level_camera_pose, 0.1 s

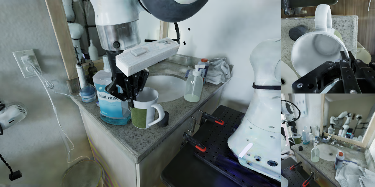R -27 225 336, 10 99 10, -76 14 -64, 6. Camera 379, -1 50 87, 100 1 0
R493556334510599510424514436006

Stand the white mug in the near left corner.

R489561330509599507423512437000
